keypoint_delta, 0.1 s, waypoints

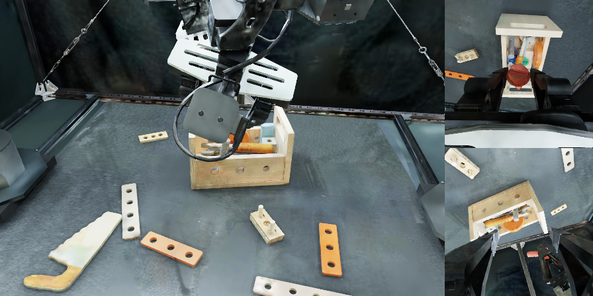R -1 245 446, -14 90 42, -95 -24 20, 60. L -27 270 610, 25 97 7, -15 -3 99, 32. Camera 480, 0 55 83, 100 0 0

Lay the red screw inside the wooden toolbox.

R500501500504501500496499501 L571526542508501476501499514
